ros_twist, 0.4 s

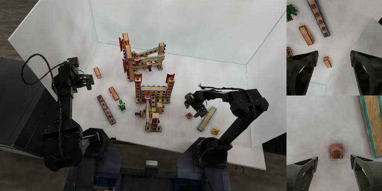R 254 -236 56, 1 -1 -100, -81 -58 -1, 61. L 234 362 265, 20 6 -98, -28 96 0, 55. Camera -197 31 996, 50 3 -87, 7 -100 1

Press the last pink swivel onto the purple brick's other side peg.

right_twist: {linear: {x: -0.016, y: 0.003, z: -0.048}, angular: {x: 0.01, y: 0.02, z: 0.02}}
right_gripper: {position: 0.062}
left_twist: {linear: {x: 0.000, y: 0.000, z: 0.000}, angular: {x: 0.00, y: 0.00, z: 0.00}}
left_gripper: {position: 0.055}
